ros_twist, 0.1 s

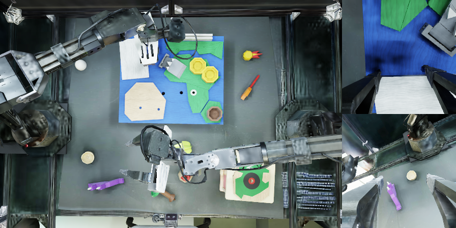R -72 107 275, -3 95 -31, 92 -10 -39, 59. L 260 75 103, 1 -5 -100, -99 -14 0, 59. Camera 6 -14 861, 5 2 -100, 0 -100 -2

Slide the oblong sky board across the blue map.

right_twist: {linear: {x: 0.000, y: 0.000, z: 0.000}, angular: {x: 0.00, y: 0.00, z: 0.00}}
right_gripper: {position: 0.059}
left_twist: {linear: {x: 0.008, y: 0.025, z: 0.002}, angular: {x: 0.03, y: -0.03, z: 0.32}}
left_gripper: {position: 0.059}
